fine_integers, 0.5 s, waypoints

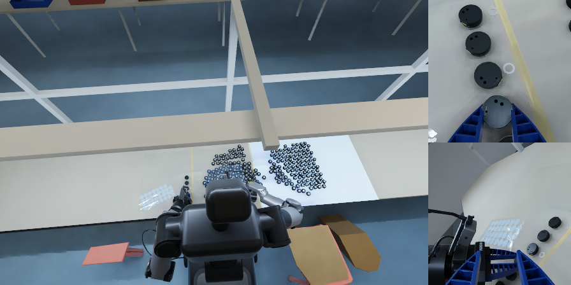R 297 48 157, 29 95 -10, 67 -27 -69, 36. L 281 206 17, 65 -19 -73, -26 -96 1, 25. Camera -95 21 1420, 49 -3 -87, -8 -100 -1
29740,4849,15672,-16797,-4335,-8169,3622,28104,20580,1700,28030,-3665,10984,2456

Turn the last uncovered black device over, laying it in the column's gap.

29677,4739,15728,-16789,-4359,-8126,3722,28105,20516,1412,28021,-3770,10996,1762
